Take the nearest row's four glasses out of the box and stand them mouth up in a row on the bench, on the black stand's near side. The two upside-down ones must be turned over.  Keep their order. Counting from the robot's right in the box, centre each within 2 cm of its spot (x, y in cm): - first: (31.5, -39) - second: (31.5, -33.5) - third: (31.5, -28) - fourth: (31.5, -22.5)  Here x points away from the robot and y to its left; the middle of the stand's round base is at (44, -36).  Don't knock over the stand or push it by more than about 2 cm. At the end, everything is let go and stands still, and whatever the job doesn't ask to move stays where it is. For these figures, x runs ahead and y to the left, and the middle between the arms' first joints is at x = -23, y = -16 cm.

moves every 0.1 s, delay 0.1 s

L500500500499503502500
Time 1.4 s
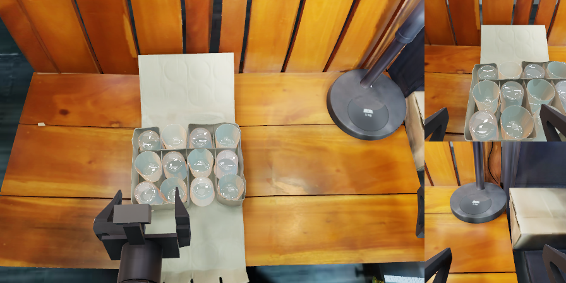C569 R599640283500538593600499501089e595626123 L475638281497538592600501503089e485626123

R501502500 L501499501498507504500
R501502500 L500500501497512508500
L498499502496515511500
L498498503496517512492
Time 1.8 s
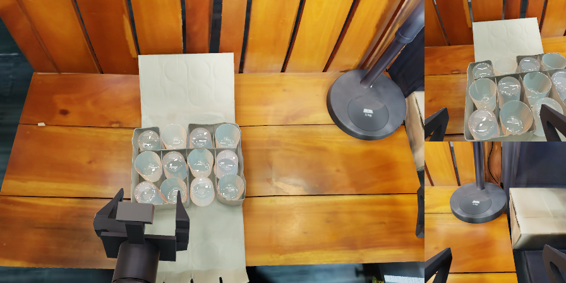C569 R599640283500538593600499501089e595626123 L476639281505542591599507491089e476626124

L498497504496517512492
L498498503496517512486
L498499503495517512491
L499500503495517512485
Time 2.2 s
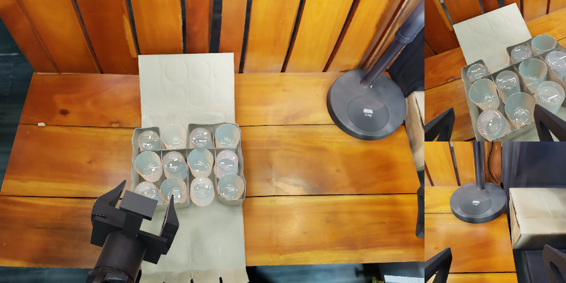C569 R599640283500538593600499501089e595626123 L475639282517548586594519471077e457624127

L499500503495518512491
L499499503496518512486
L498499503496518513491
L498500502495518513485
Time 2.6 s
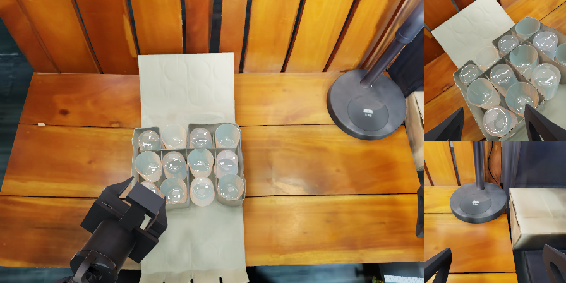C569 R599640283500538593600499501089e595626123 L474639282529558576579530447056e434617136

L498499502495518513491
L497499503495518513495
L497499504496518513500
L497498504496518512500
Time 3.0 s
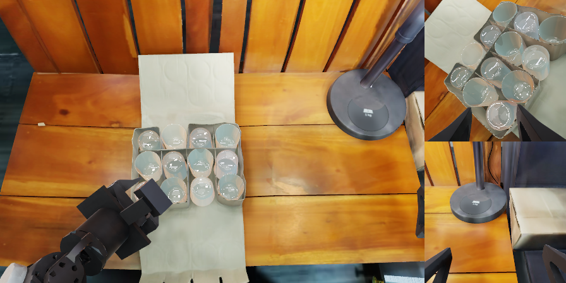C569 R599640283500538593600499501089e595626123 L474640282536569563558536427043e417608146

L497497505496517512500
L497497505496516512500
L497497505497517512500
L496496505497517511500
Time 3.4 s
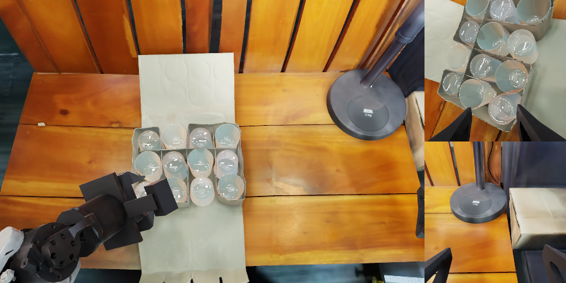C569 R599640283500538593600499501089e595626123 L474641283538579549533538413043e404598159

L496496506497516511500
L496496506497516512500
L497495506497517511500
L497495507496517511500
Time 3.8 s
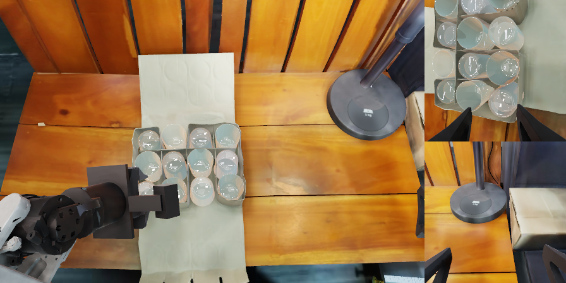C569 R599640283500537593600499501089e595626123 L474642282535587534505534406043e398591171

L496495508497516511500
L498495507497516511500
L499495506497516511500
L499495507497516511500
